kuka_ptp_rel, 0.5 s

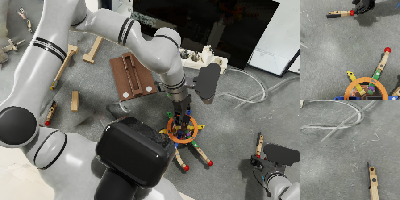R joints 22 64 -154 -99 19 28 67, 349 -307 43, 50 10 -86, 22 -98 1, 32. L joints -85 -79 141 92 85 68 177, 295 -12 215, 4 -25 -97, -99 -14 0, 47. Camera 2 -65 1013, 32 19 -93, 51 -86 0

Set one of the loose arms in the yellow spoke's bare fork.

R: PTP_REL {A1 9.77, A2 4.32, A3 -4.15, A4 10.71, A5 8.04, A6 -3.16, A7 -2.22}
R: GRIP(33.1)
L: GRIP(47.9)
